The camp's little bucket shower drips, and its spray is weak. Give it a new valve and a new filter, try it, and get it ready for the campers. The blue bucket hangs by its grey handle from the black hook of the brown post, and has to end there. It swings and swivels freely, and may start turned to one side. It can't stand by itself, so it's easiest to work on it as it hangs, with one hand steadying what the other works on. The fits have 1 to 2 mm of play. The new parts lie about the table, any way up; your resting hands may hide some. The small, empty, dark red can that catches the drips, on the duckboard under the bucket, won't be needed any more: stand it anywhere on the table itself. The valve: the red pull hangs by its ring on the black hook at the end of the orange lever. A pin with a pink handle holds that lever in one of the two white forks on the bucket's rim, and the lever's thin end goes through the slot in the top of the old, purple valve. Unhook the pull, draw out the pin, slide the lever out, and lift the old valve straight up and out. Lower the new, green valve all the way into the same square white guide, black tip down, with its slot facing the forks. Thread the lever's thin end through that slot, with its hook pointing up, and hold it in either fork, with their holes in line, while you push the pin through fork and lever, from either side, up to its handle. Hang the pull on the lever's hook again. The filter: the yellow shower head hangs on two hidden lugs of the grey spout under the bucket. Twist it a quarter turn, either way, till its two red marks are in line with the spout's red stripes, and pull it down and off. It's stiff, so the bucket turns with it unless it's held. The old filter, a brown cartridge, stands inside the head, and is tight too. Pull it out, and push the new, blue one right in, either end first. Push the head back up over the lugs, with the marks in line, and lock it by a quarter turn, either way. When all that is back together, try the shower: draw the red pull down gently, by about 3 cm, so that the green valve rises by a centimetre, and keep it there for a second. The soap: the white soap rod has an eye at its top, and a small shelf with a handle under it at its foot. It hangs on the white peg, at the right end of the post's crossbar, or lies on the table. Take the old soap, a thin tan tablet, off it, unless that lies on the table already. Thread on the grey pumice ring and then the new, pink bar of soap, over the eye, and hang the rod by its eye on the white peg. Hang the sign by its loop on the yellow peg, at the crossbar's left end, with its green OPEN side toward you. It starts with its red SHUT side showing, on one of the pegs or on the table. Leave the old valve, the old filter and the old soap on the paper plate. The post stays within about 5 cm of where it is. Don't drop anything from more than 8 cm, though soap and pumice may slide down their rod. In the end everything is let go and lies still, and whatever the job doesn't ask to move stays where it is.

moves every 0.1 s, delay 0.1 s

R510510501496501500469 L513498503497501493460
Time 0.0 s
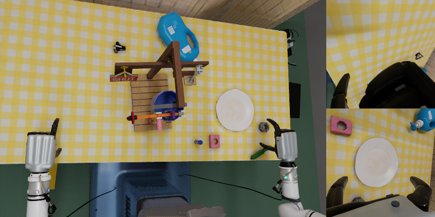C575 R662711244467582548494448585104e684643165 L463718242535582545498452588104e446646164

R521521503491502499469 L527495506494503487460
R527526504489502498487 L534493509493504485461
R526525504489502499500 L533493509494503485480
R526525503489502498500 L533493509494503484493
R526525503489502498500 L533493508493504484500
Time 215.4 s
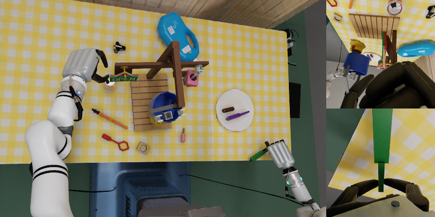C575 R692744226530592526443495582007e682654167 L502682291572569498492512599022e482597199

R453469507515492496497
R453470506515492496497
R453469506515492496497
R452469506515491496497
R451470507515491496497
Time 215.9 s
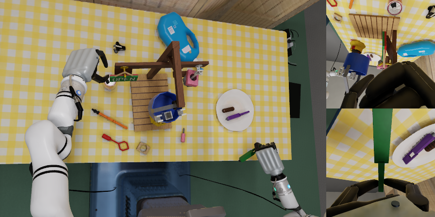C575 R666727229532575558428480567007e683652165 L502682291572569498492512599022e482597199

R452470507515491496497
R451470507515491496497
R451469508515491495497
R451470507515491496497
R451470507515490496497
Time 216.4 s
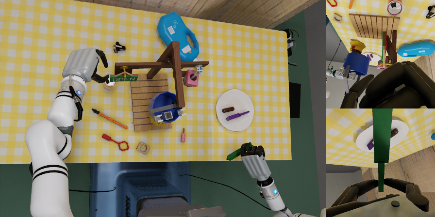C575 R644714231529555578417473549007e682654167 L502682291572569498492512599023e482597199

R451470507515490495497
R451469507514490495497
R451470507514490495497
R452469507515491495497
R452470507515491495497
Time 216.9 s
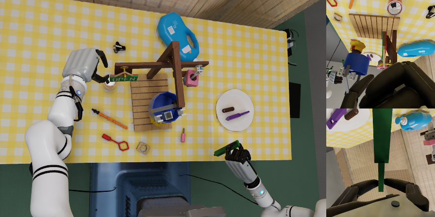C575 R620698234519529594408473527007e680657173 L502682291572569498492512599023e482597199

R451470507514490495497
R451470506514490495497
R451469506515490495497e493501518
R452469506515490494497
R452468506515490494497
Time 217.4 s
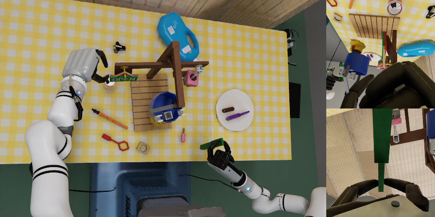C575 R593682237503498600402480502007e675658184 L502682291572569498492512599023e482597199

R452469506515490494497
R452469506515490494497
R452469507515491494497
R452469506515491494497
R461475507511492496497
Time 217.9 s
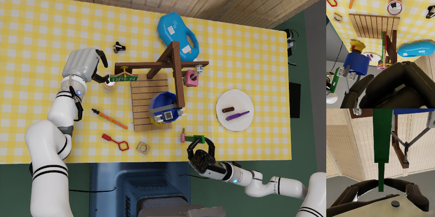C575 R571668240486474596402492483007e669655196 L502682291572569498492512599023e482597199

R473482508508494497497
R481488509506497497497
R484490507505498498497
R491493504503498499497
R495497506
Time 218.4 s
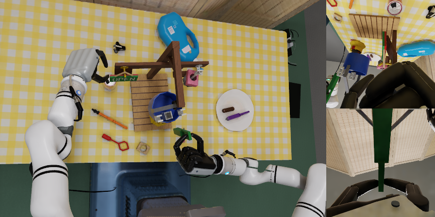C575 R559661243477464590403499475007e663651205 L502682291572569498492512599023e482597199

R497498509
R497497509
R497497508
R497498507
R498498507
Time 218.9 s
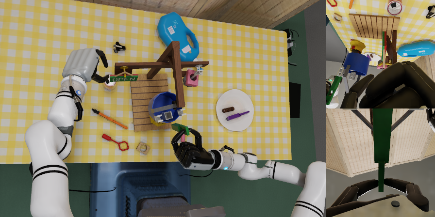C575 R557661247476464590403500474007e661650207 L502682291572569498492512599023e482597199

R498498507
R498498506
R499498503
R500498501
R500498500
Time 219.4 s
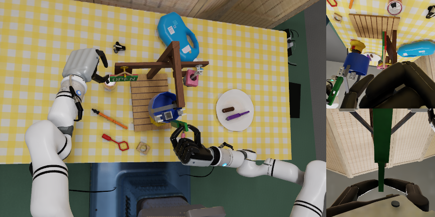C575 R557661249476464590403500474007e659650208 L502682291572569498492512599023e482597199

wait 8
R497499507498500499497
R495499514497500498497
R495501516497500498497
R496504516497500498497
R497507513498500498497
R499509510498501498497
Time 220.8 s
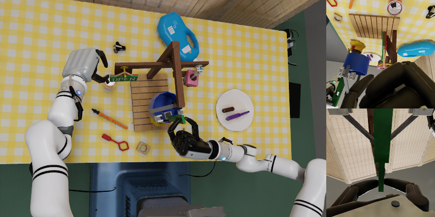C575 R554661255475469592404500473007e657648210 L502682291572569498492512599023e482597199

R499511506
R499513504498500499497
R499514503497500499497
R499514503
R499519502
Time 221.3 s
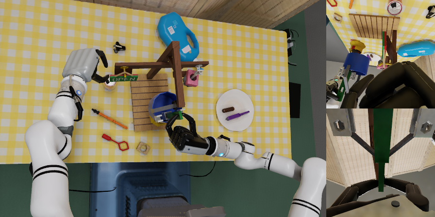C575 R554666258475473593403501474007e655649211 L502682291572569498492512599023e482597199

R499522501
R500518500
R501515500
R500513501
R500513501
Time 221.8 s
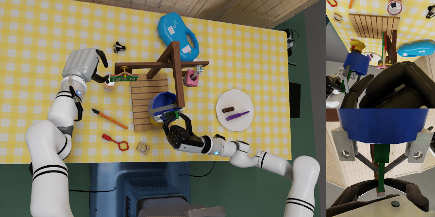C575 R554673258475473593403501474007e653655211 L502682291572569498492512599023e482597199

R501511500
R501509500
R501509500
R500509500
R500510500
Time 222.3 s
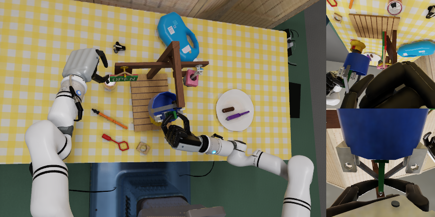C575 R553678259475473593403501474007e651658211 L502682291572569498492512599023e482597199

R501507500
R501504500
R501503500
R501503500
R501502500
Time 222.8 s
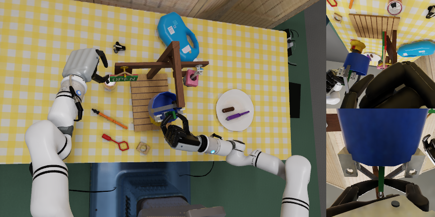C575 R553679259475473593403501474007e651659211 L502682291572569498492512599023e482597199

R501502499
R501502499
R500502500
R500502500
R501502500
R501502500
R500502500
R500502500
R501502500
R500502500
R500503500500500501497
R500503500
R500502500
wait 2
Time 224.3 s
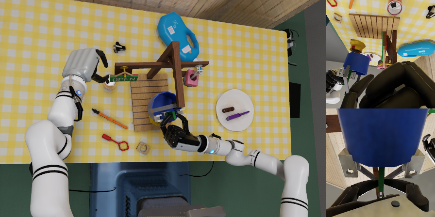C575 R553680259475473593403500474007e650660211 L502682291572569498492512599023e482597199

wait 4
R500501499499500500526 L500500500500500500507
R500501499500500500526 L500500500500500500507
R500500500500500500516 L500500500500500500505
R500501500500500500505
hold
hold
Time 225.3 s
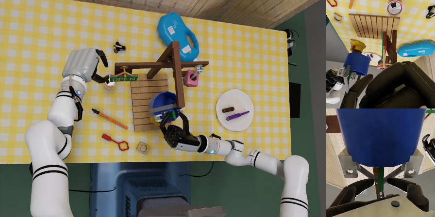C575 R553680259475473593403499474022e652660210 L502682291572569498492512599026e480598199

hold
R502492491 L490503493505505504500
R504483482 L479507486509511507500
R510496478493503500500 L474508484509511505500
R515515479488505500500 L474509483510512506500
R516529484486505499500 L476509485509511506500
R515532490487505499500 L479510486508510506500
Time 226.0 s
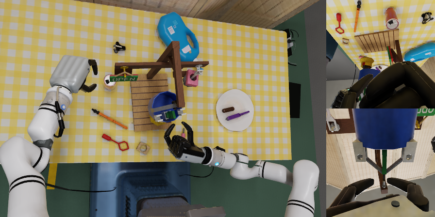C575 R559682249480485597402497479022e658660205 L491686283561579496513495599026e473602197

R511527493489504500500 L485508489507508506500
R510527492489504500500 L488513488506507506500
R512530491488504500500 L490517487506508508500
R511527492490504500500 L492516489505506507500
R511527492490504500500 L496518489505505508500
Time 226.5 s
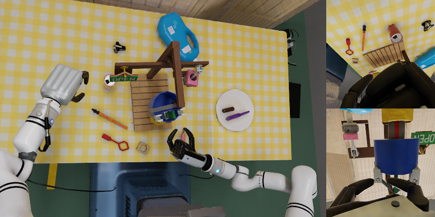C575 R565697245487504599401494488022e662665199 L484692277548588498529487595026e468607196

R512530492488504500500 L499523488505505510500
R511527492489504499500 L501522489503504507500
R511527493490504499500 L504524490503503508500
R512530491488504500500 L506529489504503511500
R512527493490504500500 L509527488502502508500
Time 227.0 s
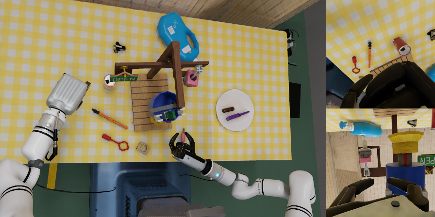C575 R570710242494522597400493495022e664669194 L484703273531595502539485591026e466612197

R512526493490504500500 L510528490502501508500
R512529492489505500500 L511531491503501511500
R512528493490504499500 L514531489501501509500
R511528493489504499500 L515530490501500508500
R512528493489504499500 L516531492503500510500
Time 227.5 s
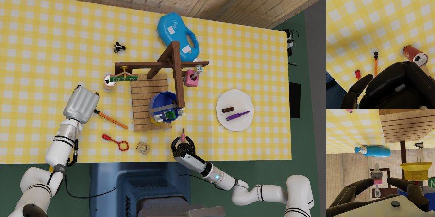C575 R577725238501541591400494504022e665672189 L488719268508599507544490589026e467621202

R512528492489504499500 L518532491502500509500
R513528492490504499500 L518533490502500509500
R512529492490504500500 L517532491502500510500
R511527493490504500500 L517531490501500509500e520534516
R507516496494503499500 L512519494501500505500
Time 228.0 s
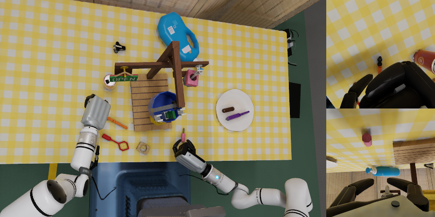C575 R583738234507556582401496511022e665674186 L494734264489599511546495589026e471634209

R506513496495502499500 L509516495501500504500
R505513496495502500500 L505515497502500506500
R506514496495502500500 L508516495501501505500
R505511497496502500500 L508512497501500503500
R504509498497501499500 L506509498501500503500
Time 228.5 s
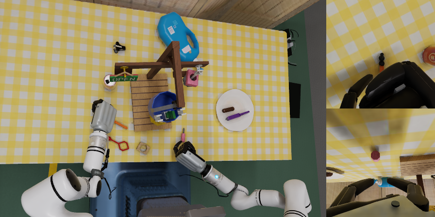C575 R585744233510563577401497516022e665675185 L497742262480597513547498588027e476644212

R503508498497501499500 L505507499
R503507498 L504507499501500502500
R503507498497501500500 L503506499501500503500
R503506498497501500500 L504507498
R503506499 L504506499501500502500
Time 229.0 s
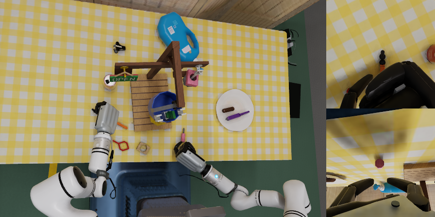C575 R587748232512567573402499517022e665676184 L499746261475596514547499588027e479650213

R502504499 L502503500
L502501500
hold
hold
hold
R500506503499500500514 L500506501
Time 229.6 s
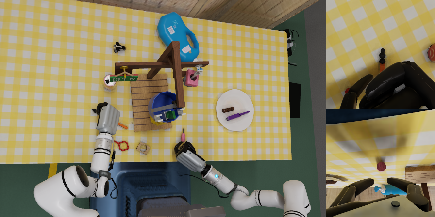C575 R588749231512567573402499518022e665676184 L500747261474595515547499588027e480652213

R501511505499500500514 L499512502
R501512506500500500508 L498514500
R500506504 L498509498
R499505503 L498508498
R499505503 L498508499
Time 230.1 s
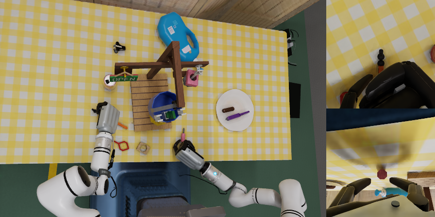C575 R588753233513568572402499518032e663678185 L499751262474595516547499588027e481656212

R500506503 L498509499
R500506504 L498509499
R500506504 L498509498
R499505503 L498508498
R499503502 L499505498
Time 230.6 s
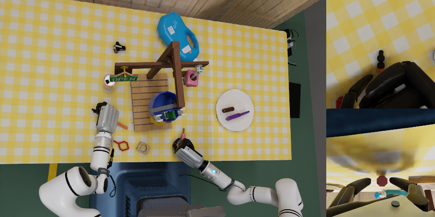C575 R588756235513568572402499518032e661680185 L499754262474595516547499588027e481658211

L499502499
L499501499
hold
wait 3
R500500500500500500464 L499501499499500500470
R500500500500500500464 L499501500500500500470
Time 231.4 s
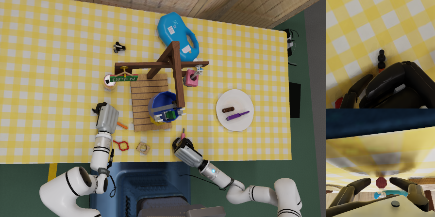C575 R588757235512568572402499518016e660680185 L499755261474595515547499588009e481659211

R500500500500500500489
R500500500500500500489
R500500500500500500489
R499487500 L501484499
R499474500501499500490 L502468498500498500496
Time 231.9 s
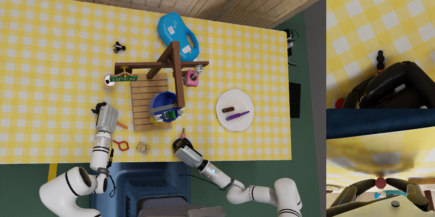C575 R588755235513568572402499518016e661679186 L499754260474595514547500588009e482657212

R494464501503497505490 L507452500503491501496
R489461500504494508490 L513446498504486501496
R483458499505492511490 L518444494504483500496
R482458499506491512490 L516443491504482500496
R481458499507491512490 L514443488503482499496
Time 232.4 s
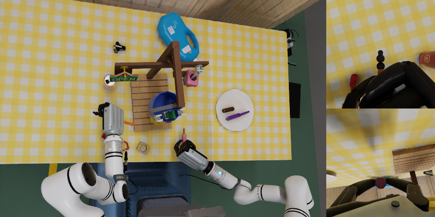C575 R581736234494564577402483506016e665672190 L503728258467594512524496597009e487645217

R481458499507491512490 L511443487502482498496e527476510
R481458499506491512490 L508443486502482498496e528472508
R482457500507491512490 L508442485502483498496
R482457501507491512490 L507443484502483498496
R481457500507491512490 L506443483501483498496
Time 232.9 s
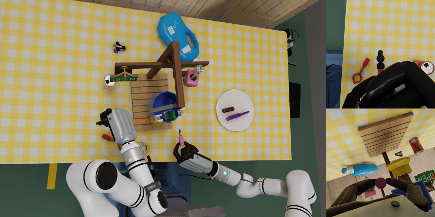C575 R571715233468551580408462488016e663668196 L506700250467594503491494599009e499633220

R481457500507491512490 L510452487501485498496e530452495
R481457500507491513490 L515458492502488498496
R489474501504495508490 L512476497501494499496
R497491501502499502490 L505491500
hold
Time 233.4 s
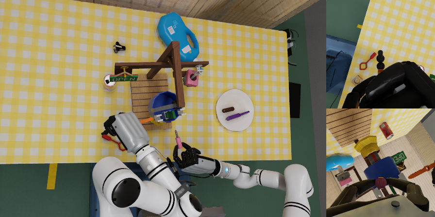C575 R564699233452539579417450474016e659666201 L510685246469595498474493596009e508620219

hold
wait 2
L504500500501502499496
L506501500502503499496
L504501501
Le503493498
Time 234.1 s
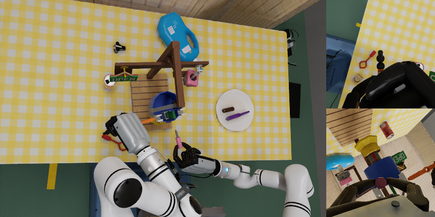C575 R564699233452539579417450474016e659666201 L512685246470596500476492597009e508619219

Le502493498
hold
hold
hold
L505500501
L509500502
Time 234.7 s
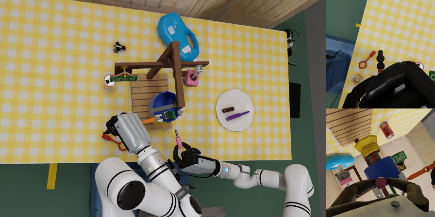C575 R564699233452539579417450474016e659666201 L512685246470595501476492597009e510617218

L512501502e514488495
L512502502e516485493
L513500504
L514500504
L515501503e517490493
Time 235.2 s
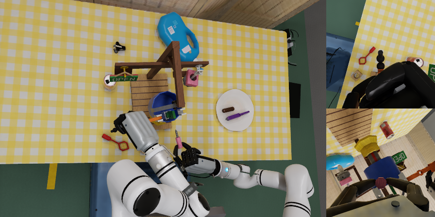C575 R564699233452539579417450474016e659666201 L518685248470595501476492597009e516614216

L516501503e519487491
L516500505
L515500505
L509501502e511493493
L508501501e511490492
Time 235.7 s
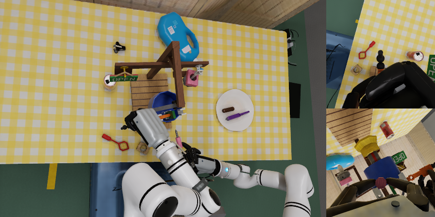C575 R564699233452539579417450474016e659666201 L525686249470595501476492597009e523611214

L508500502
L508500503
L504501501
L504501501
L506501501e508495494
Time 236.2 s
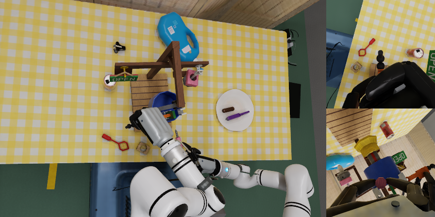C575 R564699233452539579417450474016e659666201 L528686250470595501476492597009e528609211

L508501501e509494493
L507500502
L503500501
hold
hold
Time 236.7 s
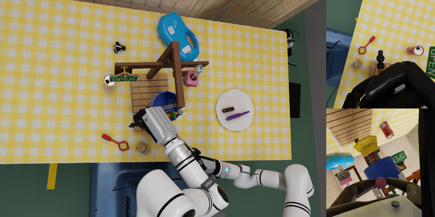C575 R564699233452539579417450474015e659666201 L531686251470596501476492597009e530608210

hold
R488492502
R477485504
R475483503499498501490
R481488503
R485490504
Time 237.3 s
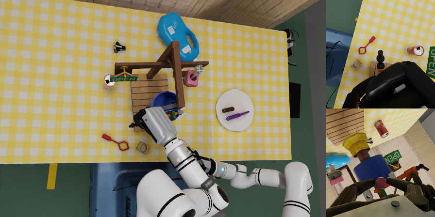C575 R557694234452539578417450474015e657665204 L531686251470595501476492597009e530608210

R487492505
R489494504
R491495503 Le502495496
R492495502 Le502495496
R493496502
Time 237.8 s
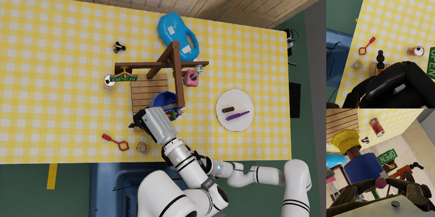C575 R552691236452539578417450474015e655663206 L530686251470595500476492597009e531608210

R493496502
R493496502
R494496501
R496498500
R498499499
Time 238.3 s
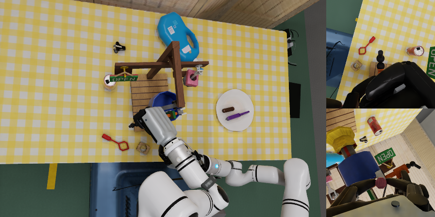C575 R549689238452539578417450474015e654663207 L531686251470595501476492597009e531607209

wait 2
R497500503
R496500506
R497500506
R498500505
R498500506
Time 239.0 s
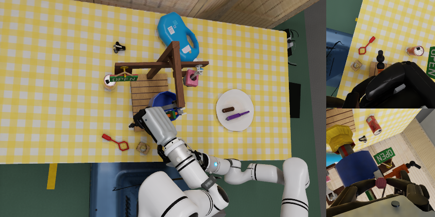C575 R548689240451539578418450474015e653663208 L531686251470595501476492597009e531607209

R498500505
R498500505
R498500506
R498499505
R499499502
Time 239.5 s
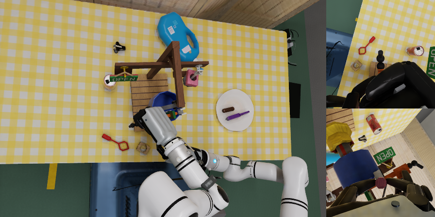C575 R547689242452539578417450474015e652662209 L531686251470595501476492597009e531607209

hold
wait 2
R499500503
R498500506
R498499508
R498499508
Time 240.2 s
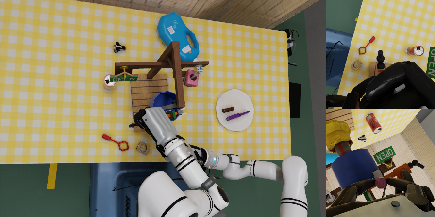C575 R547689244451539578417450474015e651662210 L531686251470595501476492597009e531607209

R498499505
R498499505
R498500506
R499500505
hold
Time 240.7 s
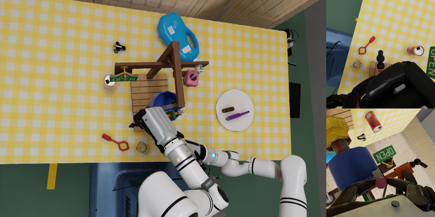C575 R546689247451539578418450474015e649661211 L531686251470595501476492597009e531607209

hold
hold
hold
R500500501500500499540 L501500500500501500536
R500500501500500499540 L501500500500501500536
R500500500500500500540 L501500500500500499521
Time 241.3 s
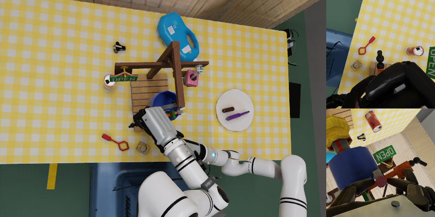C575 R546689247452539578417450474031e649661211 L531686251470595501476492597023e531607209

R499500498500499500528 L501500501500500499506
R499500498500499500517
R499499497500499500508
R499499497500499500505 L502501500
R499499497 L502501500
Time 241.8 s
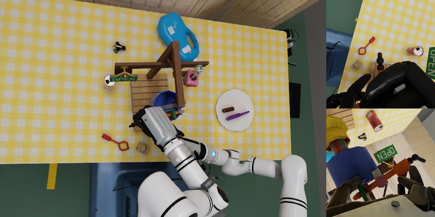C575 R546689248452540578417451474065e650661210 L530685251470595501476492597034e530606209

R498499496
R505495484 L501486501
R512490472499500500500 L501471502
R510494479 L499476502
R505508487493500499500 L489486512503503497500
R503518489488502497500 L479489521503507495500
R503520488487502496500 L474487523503506495500
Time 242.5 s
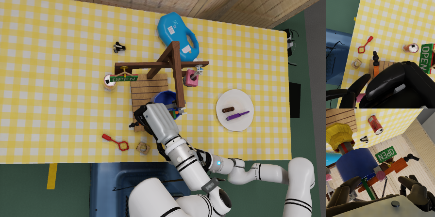C575 R550689240454547576416450480066e655659208 L528677255475597504483491598034e520600207

R501520490488502497500 L473491523503506495500
R500522493488502497500 L471495526503508494500
R498523493487502497500 L469497526502507494500
R499514495491501498500 L478498517501504497500
R498515494491501498500 L477502515502505496500
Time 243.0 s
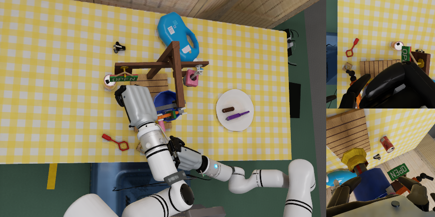C575 R550698237459562567413452492066e656661206 L518674266484598510494488599034e499595204

R498520494488502498500 L473507519502509493500
R498522493487502497500 L467509518501509494500
R498521493487502497500 L473519508500508495500
R498521494487503498500 L478529499499509495500
R497521494487503498500 L479535494497509495500
